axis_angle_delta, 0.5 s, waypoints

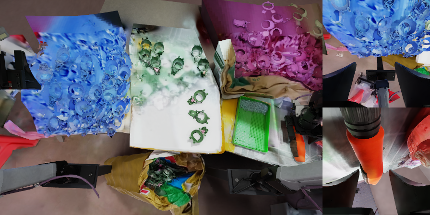R 177 -618 35, -26 -32 -91, -12 -93 36, 67. L 276 448 311, 44 1 -90, 2 -100 0, 87. Camera 74 11 705, 34 1 -94, 3 -100 0

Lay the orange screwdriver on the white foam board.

right position: -0.6 0.4 -0.5; rotation: 0.51 0.72 0.48 2.0; gripper: 6.6
left position: 0.0 0.0 0.0; rotation: -0.31 -0.95 -0.07 0.1
